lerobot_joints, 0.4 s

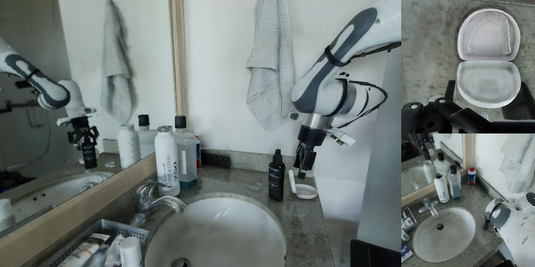R joints -58 -5 16 -147 21 147 -78, 363 -298 78, 19 6 -98, -29 96 0, 87. Camera 264 448 402, 54 -81 -25, -84 -55 -3
{"j1.pos": -58.4, "j2.pos": -4.9, "j3.pos": 16.4, "j4.pos": -147.1, "j5.pos": 21.2, "j6.pos": 147.3, "j7.pos": -77.7, "grip.pos": 99}

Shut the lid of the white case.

{"j1.pos": -58.3, "j2.pos": 0.6, "j3.pos": 17.3, "j4.pos": -145.7, "j5.pos": 19.4, "j6.pos": 151.1, "j7.pos": -74.8, "grip.pos": 100}
